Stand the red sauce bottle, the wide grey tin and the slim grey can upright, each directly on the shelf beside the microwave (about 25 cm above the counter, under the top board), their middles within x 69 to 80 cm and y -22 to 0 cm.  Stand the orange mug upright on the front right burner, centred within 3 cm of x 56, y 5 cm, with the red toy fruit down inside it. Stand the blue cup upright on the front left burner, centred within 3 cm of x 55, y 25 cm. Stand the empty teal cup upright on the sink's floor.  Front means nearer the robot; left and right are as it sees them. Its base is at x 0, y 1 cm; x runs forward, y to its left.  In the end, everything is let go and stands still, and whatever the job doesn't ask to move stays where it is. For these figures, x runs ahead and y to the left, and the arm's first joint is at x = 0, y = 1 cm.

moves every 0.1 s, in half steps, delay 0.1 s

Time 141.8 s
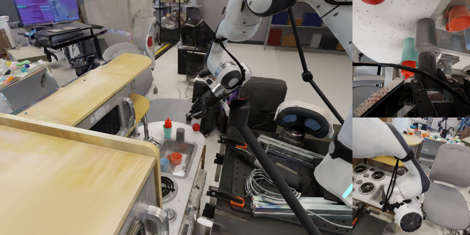C531 R510637480429571497506502400027e564499410

R416332447496486500490
R396348445498486498490
R384372445500486494490
R378386453502486494490
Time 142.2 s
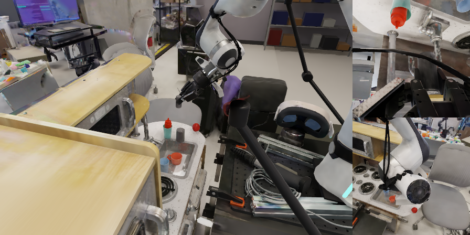C531 R496613474428569489514500401027e569486401

R386412467502490494490
R398434479502494494490
R410468489504498494490
R414492493504500496490
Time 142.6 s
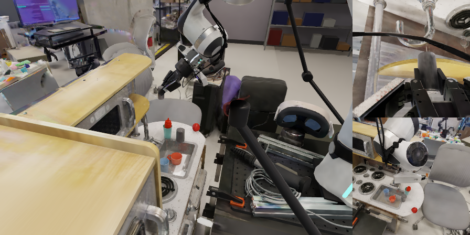C531 R477599466429569484520499402027e568483394

R422508497504502494490
R428518502504502494490
R442520508504502494490
R452518512504502496490
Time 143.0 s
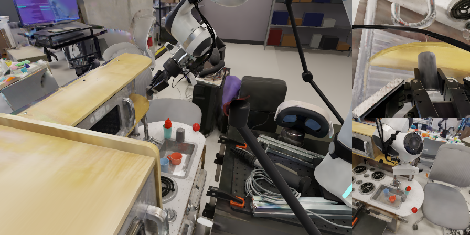C531 R466599463430569484521498402027e564486393

R466516516504502496490
R476514518504504498490
R484512518504504498490
R490510516504504498490
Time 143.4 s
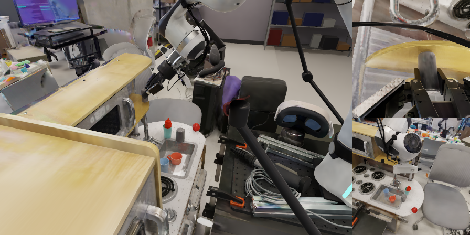C531 R462602462431570483522498402027e561489393

R492504516504504498490
R492500516504504500490
R492498516504504500490
R492498516504504500490
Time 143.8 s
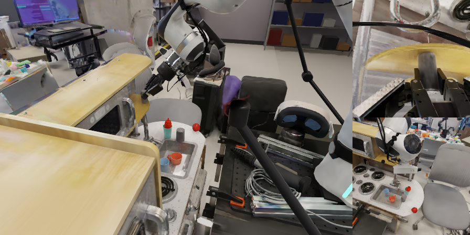C531 R461603462431570483522498402027e560490394

R492498516504504500490
R494498514
R496498510502502500518
R500498506500502500518
